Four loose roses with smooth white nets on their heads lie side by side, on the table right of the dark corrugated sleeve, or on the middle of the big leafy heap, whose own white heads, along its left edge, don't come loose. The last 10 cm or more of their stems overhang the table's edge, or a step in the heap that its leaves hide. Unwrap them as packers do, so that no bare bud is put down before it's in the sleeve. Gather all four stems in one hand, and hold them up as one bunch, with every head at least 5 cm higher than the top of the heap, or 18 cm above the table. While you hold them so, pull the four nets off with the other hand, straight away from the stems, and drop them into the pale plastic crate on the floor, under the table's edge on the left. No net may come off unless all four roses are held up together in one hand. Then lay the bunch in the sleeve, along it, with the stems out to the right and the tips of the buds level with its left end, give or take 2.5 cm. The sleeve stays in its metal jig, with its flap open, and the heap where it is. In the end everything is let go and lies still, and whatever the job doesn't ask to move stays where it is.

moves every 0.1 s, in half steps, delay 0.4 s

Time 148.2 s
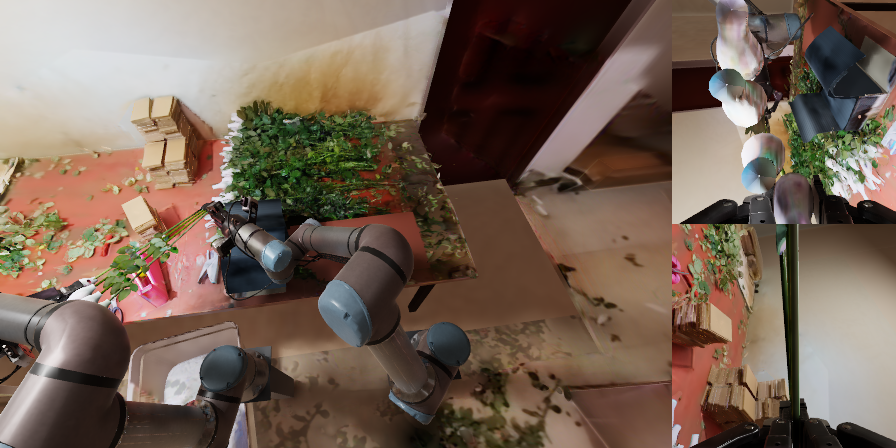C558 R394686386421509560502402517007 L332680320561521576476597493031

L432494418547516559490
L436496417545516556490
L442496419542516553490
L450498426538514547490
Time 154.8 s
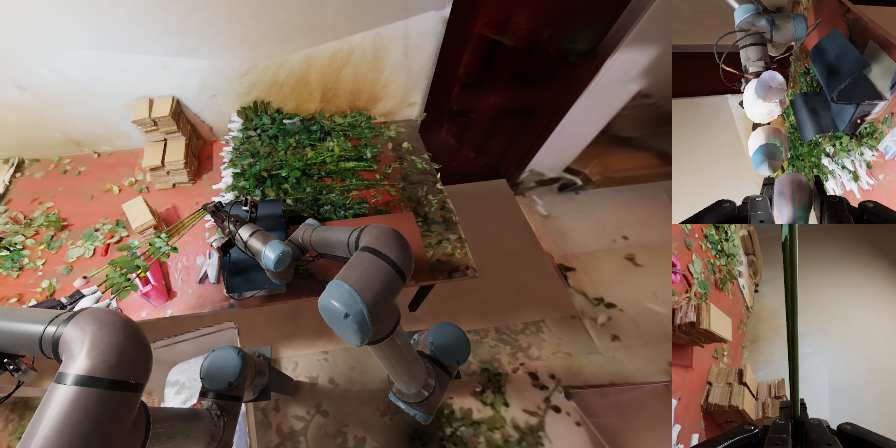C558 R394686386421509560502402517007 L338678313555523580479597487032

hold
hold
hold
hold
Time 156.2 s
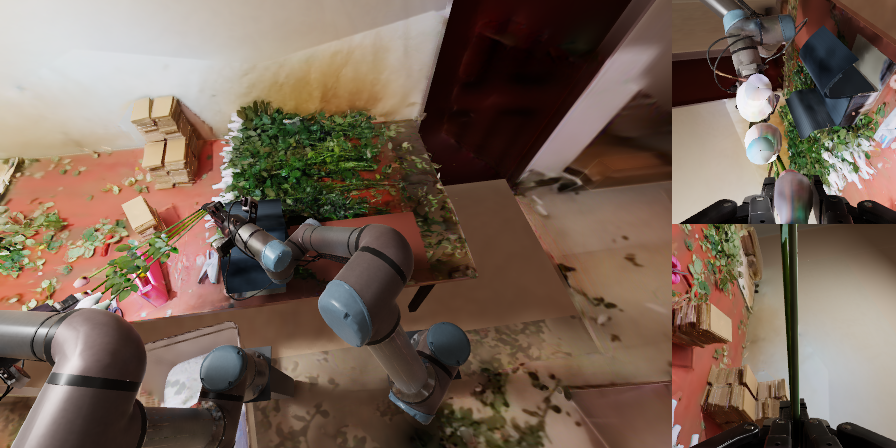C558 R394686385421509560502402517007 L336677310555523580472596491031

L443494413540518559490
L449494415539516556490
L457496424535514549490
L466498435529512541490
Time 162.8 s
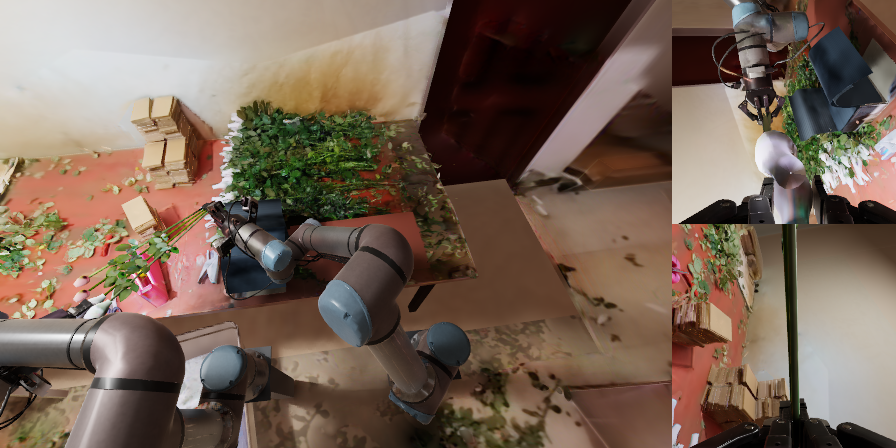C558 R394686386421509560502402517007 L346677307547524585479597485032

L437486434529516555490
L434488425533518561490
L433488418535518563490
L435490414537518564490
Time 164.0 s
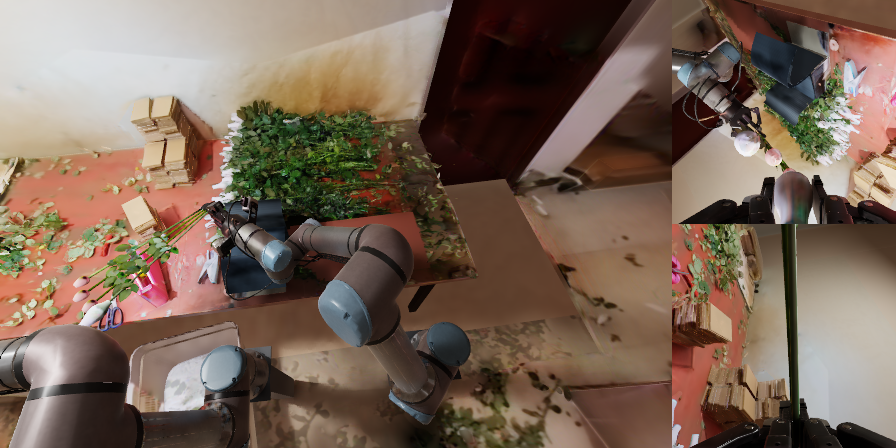C558 R394686386421509560502402517007 L328674286547524585429567520032

L497500495
hold
hold
hold
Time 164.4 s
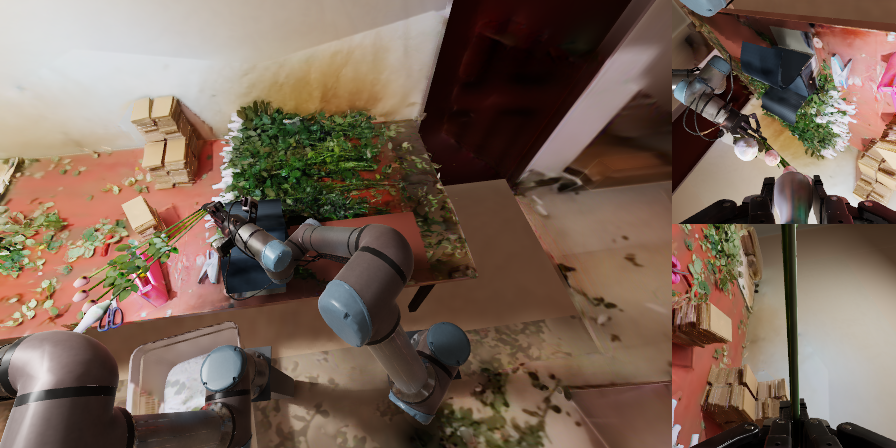C558 R394686386421509560502402517007 L326673281547524585423558526032

hold
hold
hold
L501500498498500499534
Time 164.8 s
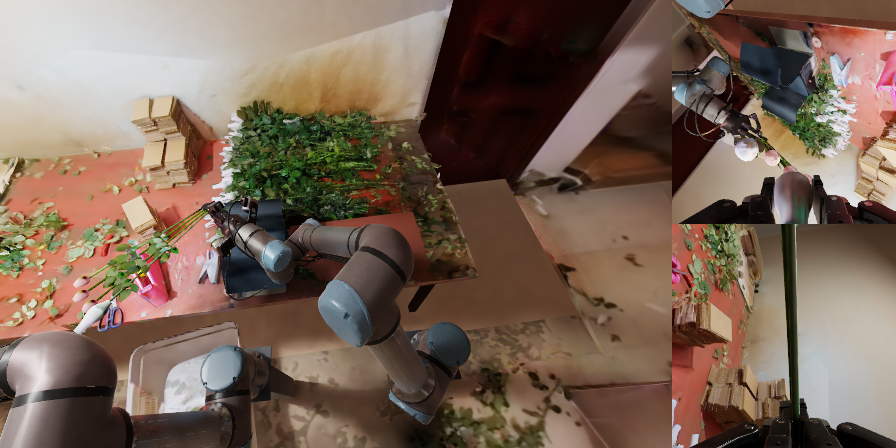C558 R394686386421509560502402517007 L325673281547524585422557527032

L499500497498500499534
L499500497498500499534
L499500497500500500534
L500500500500500500534
L500500500500500500518
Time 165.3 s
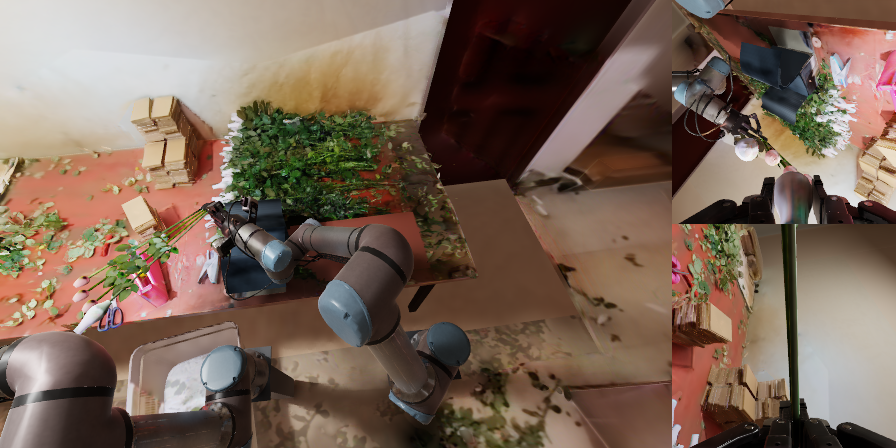C558 R394686386421509560502402517007 L325673281547524585422557527032

hold
hold
hold
hold
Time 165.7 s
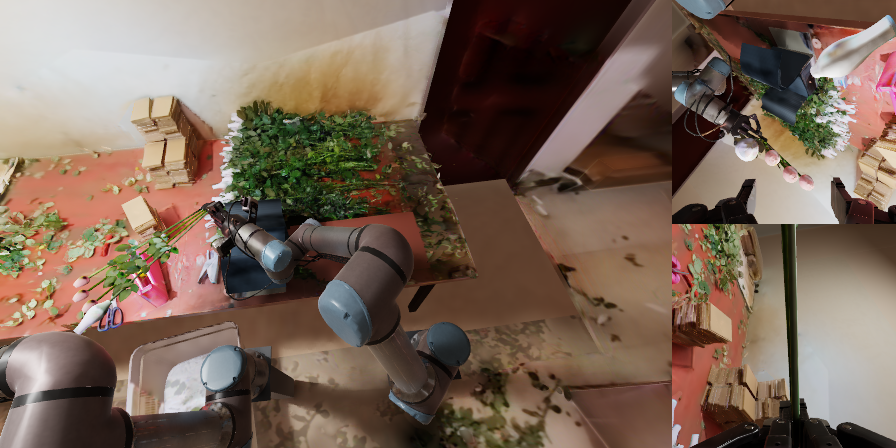C558 R394686386421509560502402517007 L325673281547524585423557527062

hold
hold
hold
hold
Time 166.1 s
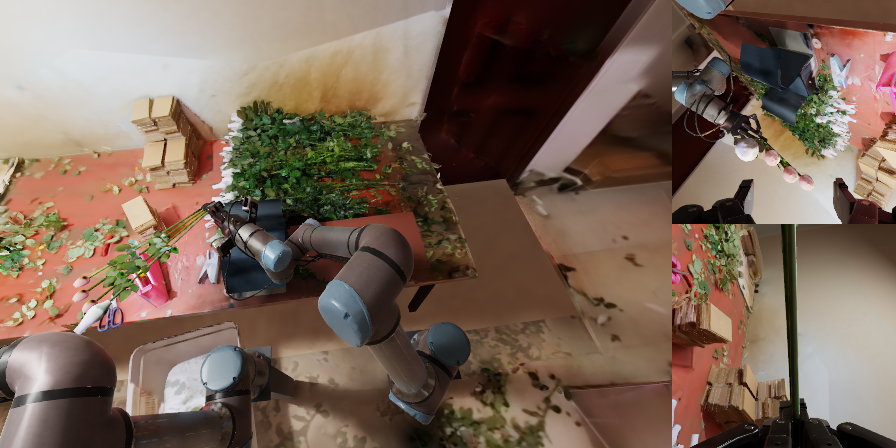C558 R394686386421509560502402517007 L325673280547524585423557527065

L503500503499498497500
L509498511496496492500
L520498523490494484500
L533498535485490474500
L547498550480486462500
L562498563475482452500
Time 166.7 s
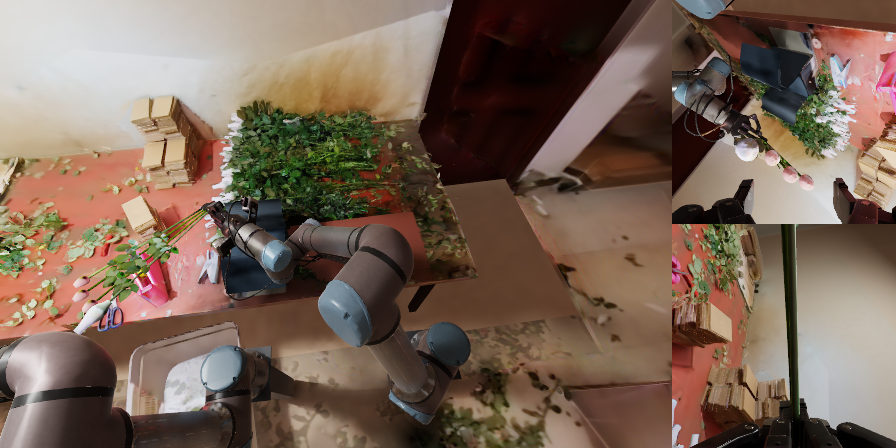C558 R394686386421509560502402517007 L325673281547524585423557527065

L573500569471480445500
L582504574469478440500
L588508574468476435500
L590512572468476435500
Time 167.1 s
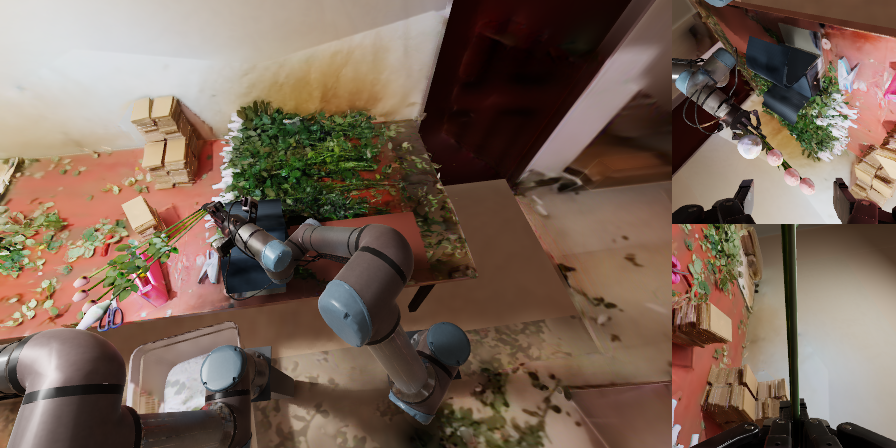C558 R394686386421509560502402517007 L328673283546524585426564521065

L590514566470476436500
L586516560472478441500
L576516551477482447500
L564516543480486456500
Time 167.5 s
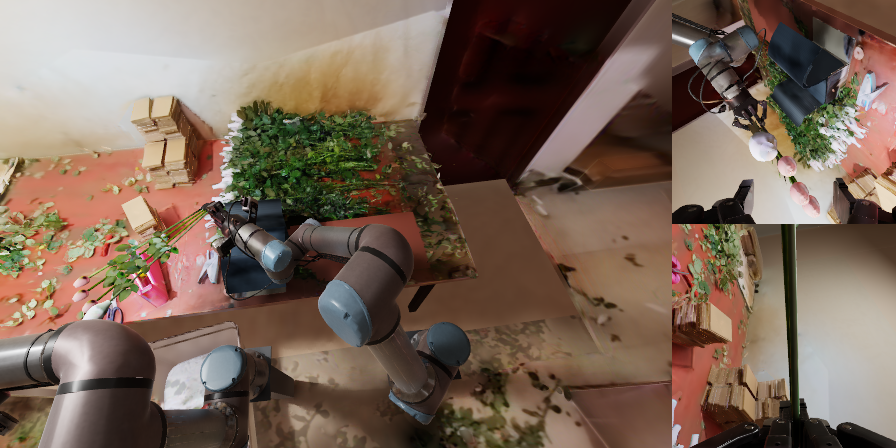C558 R394686386421509560502402517007 L338673292544524587445583504065

L549512532485490466500
L531510520490494478500
L519506512493496487500
L510504507498498493500
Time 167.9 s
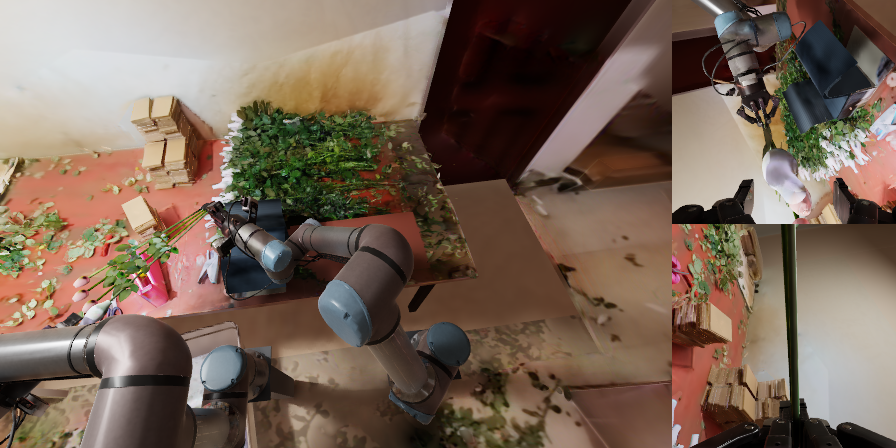C558 R394686386421509560502402517007 L347675299541524588465593491065

L505502506
L503500505
L501500504
hold
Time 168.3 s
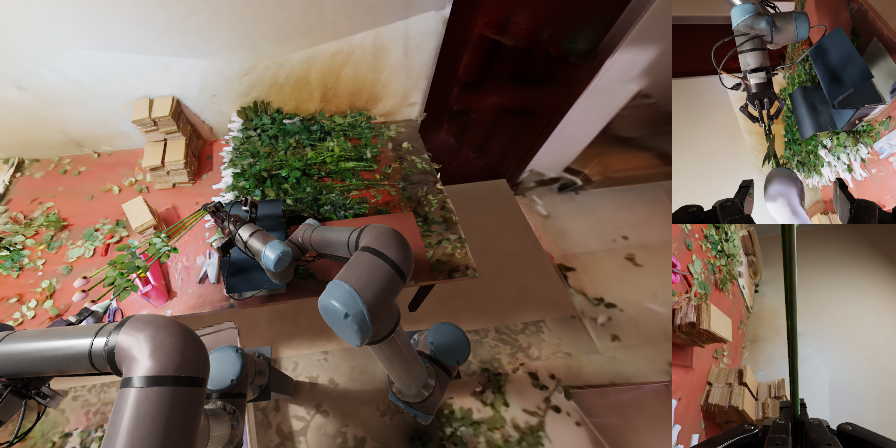C558 R394686386421509560502402517007 L353676302540524588478596484065

hold
hold
hold
L501504498500500500460
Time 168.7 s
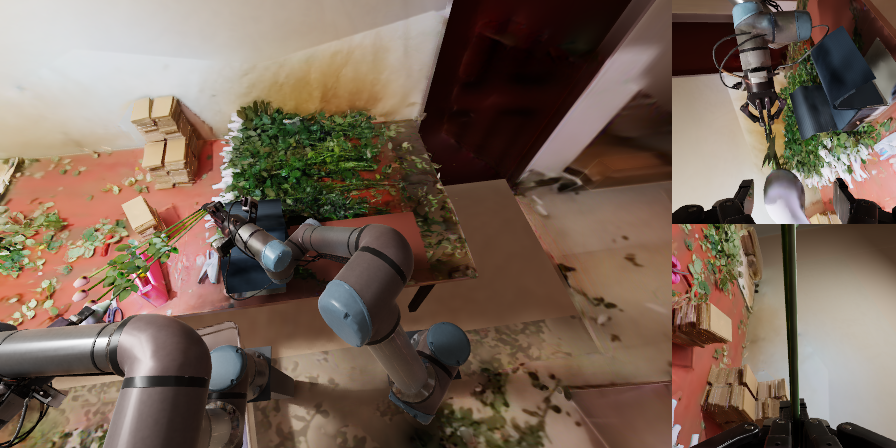C558 R394686386421509560502402517007 L353676302540523588480597484065

L499506497500500500460
L499506497500500500460
L499506497
L499504497500500500460
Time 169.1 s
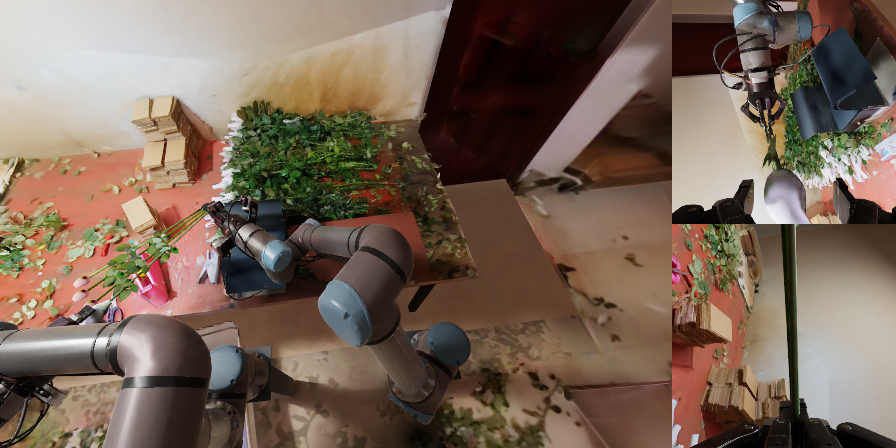C558 R394686386421509560502402517007 L353676303541523588480597484065

L499502497500500500460
L498502499500500500465
L496502501500502500467
L493500502500502500468
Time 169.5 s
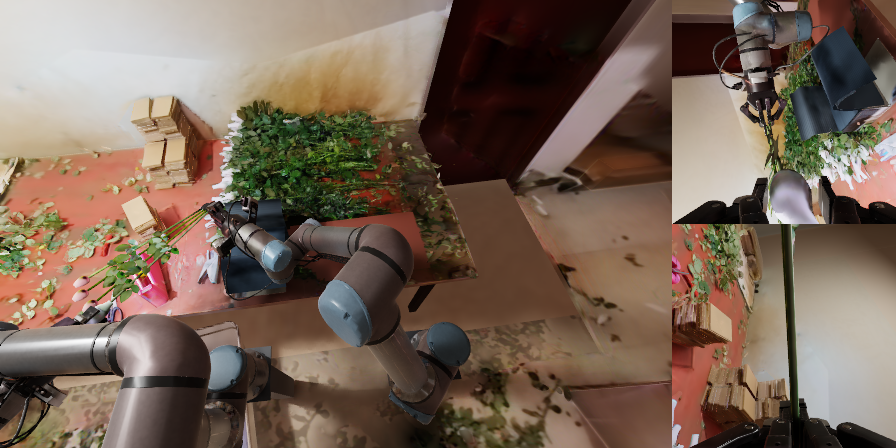C558 R394686386421509560502402517007 L353677303541523588480597484039

L492500504500502500468
L492498506
L493498508500504500490
L493498508
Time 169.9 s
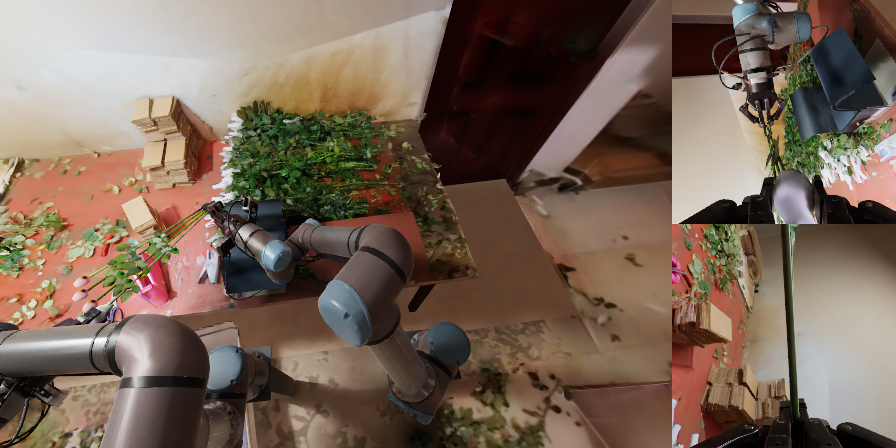C558 R394686386421509560502402517007 L353677303541523588480597484032

L493498508
L494498506
L494498506498504499490
L494498506
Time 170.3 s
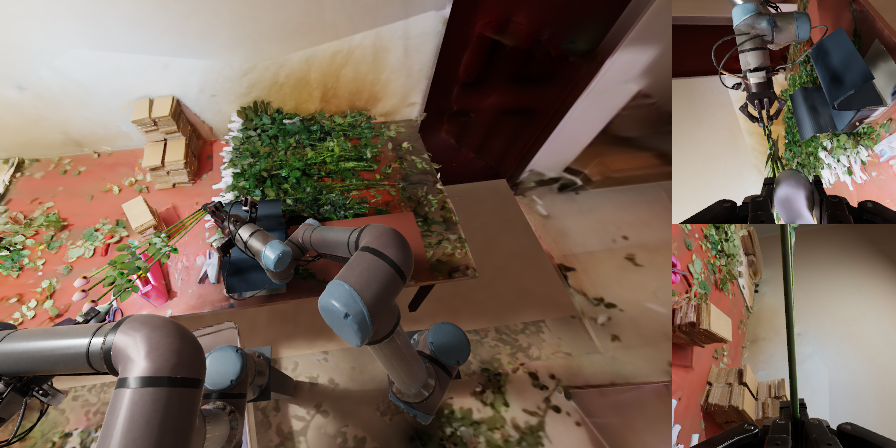C558 R394686386421509560502402517007 L352677303542523588480597484031

L494498506
L494500506
L494500506500504500490
L494498505
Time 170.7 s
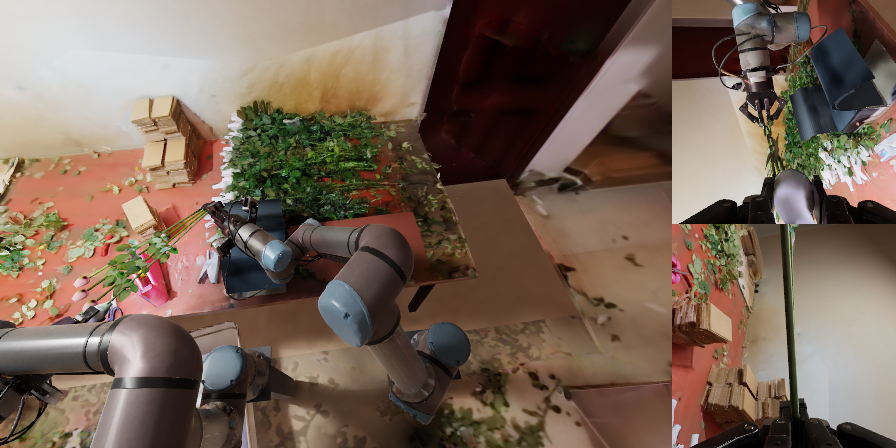C558 R394686386421509560502402517007 L351677303543523588480597484031

L496498505
L499498504
hold
hold
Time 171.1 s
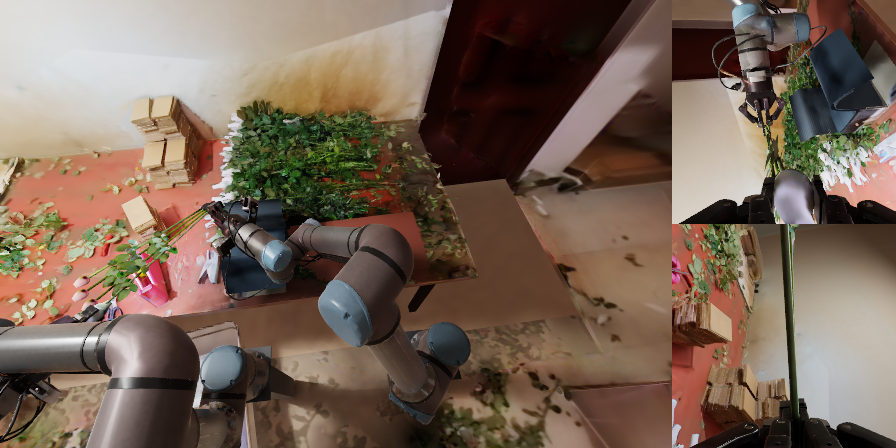C558 R394686386421509560502402517007 L351677304544524587480597484031

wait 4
L499498497501500503490
L490496491504502508490
L481494481507504517490
L468492469514506528490
L456490455519508540490
L445488441524510550490
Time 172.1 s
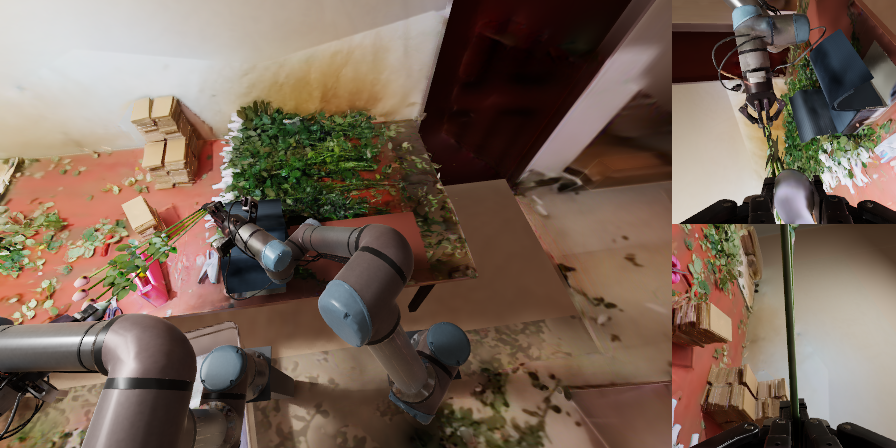C558 R394686386421509560502402517007 L350677304545523586479597485031

L439486428528514557490
L435488419531516562490
L435488413532516565490
L436490409534516565490
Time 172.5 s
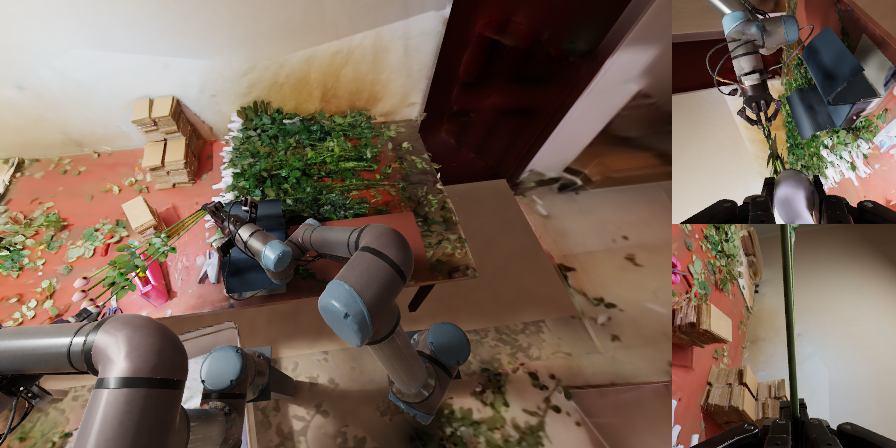C558 R394686385421509560502402517007 L347676302545524586469595490031

L441492408533516563490
L446494412531514560490
L454496419527514553490
L463498430524510543490
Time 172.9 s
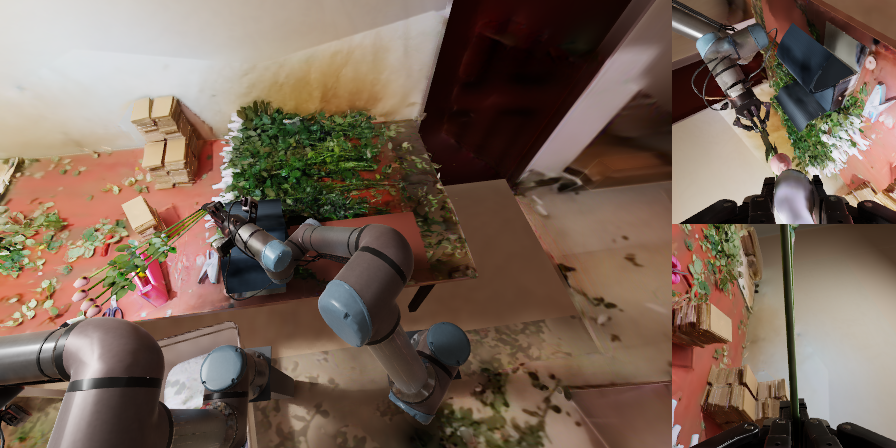C558 R394686385421509560502402517007 L340675293545524586446584504031

L473498445517508533490
L484498464512504521490
L491498476507502513490
L496500486504500508490
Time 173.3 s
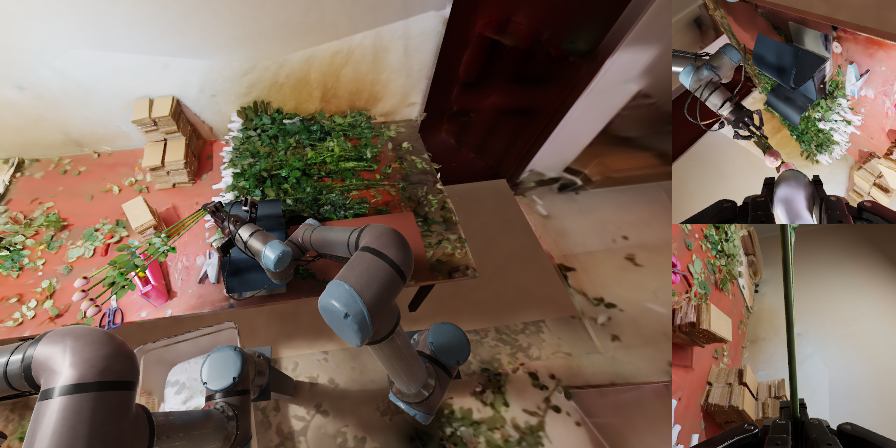C558 R394686386421509560502402517007 L333674283545524586428567519031

L499500491
L498500493
L500500494
L499500496
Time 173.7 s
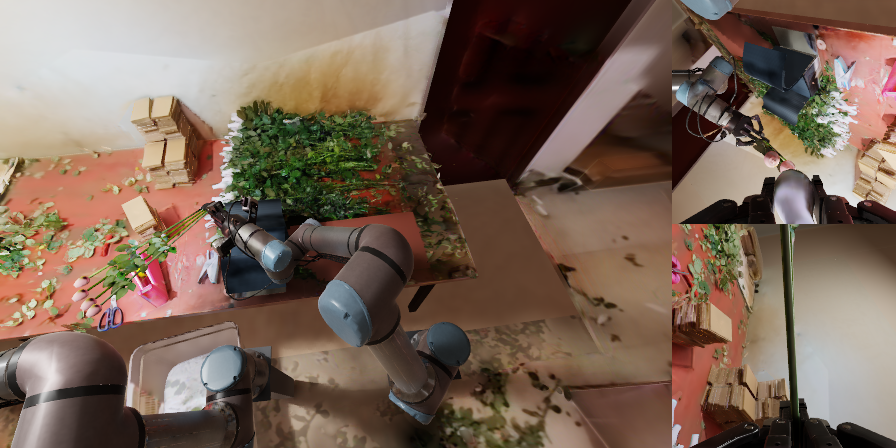C558 R394686386421509560502402517007 L330674278545523586422558525031

hold
hold
hold
hold
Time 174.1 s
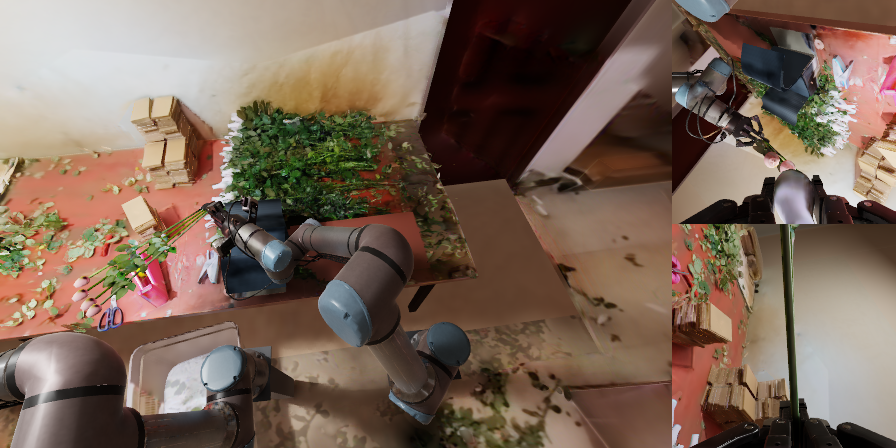C558 R394686386421509560502402517007 L330674278545523586421556525031

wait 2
L500498500499500497535
L500498500501500498535
L500498500500500500535
L500498500500500500535
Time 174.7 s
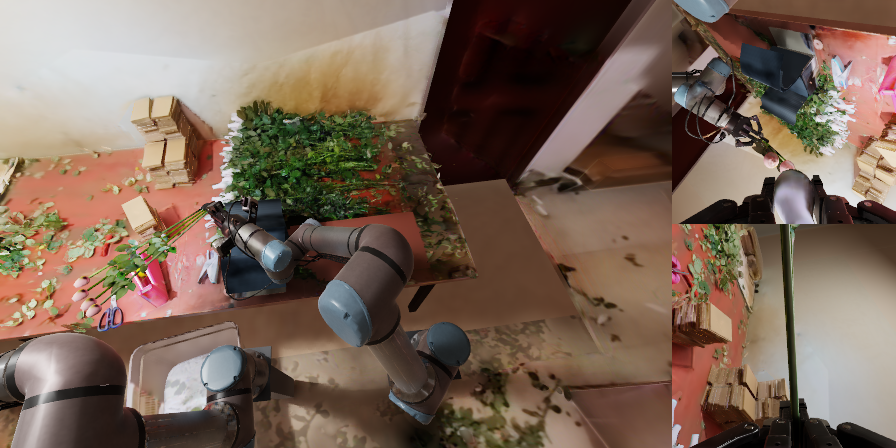C558 R394686386421509560502402517007 L330674277544523587421556525031

L498500499500500500534
L498500499500500500518
hold
hold
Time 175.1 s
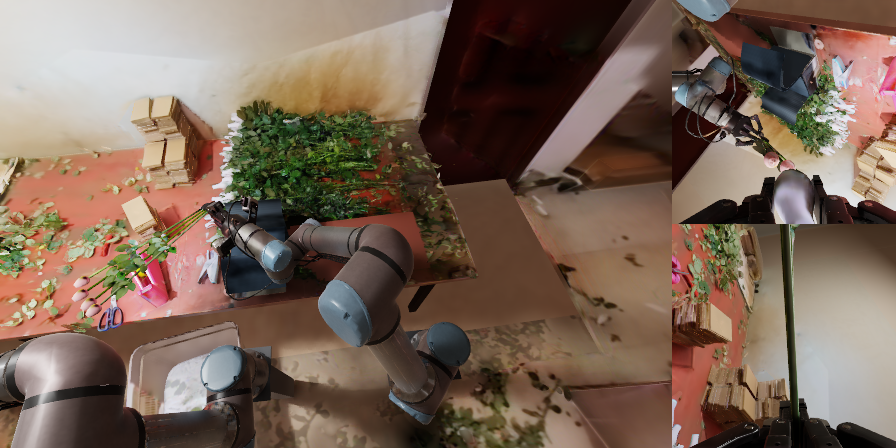C558 R394686386421509560502402517007 L330674277544523587421557525039

hold
hold
hold
hold
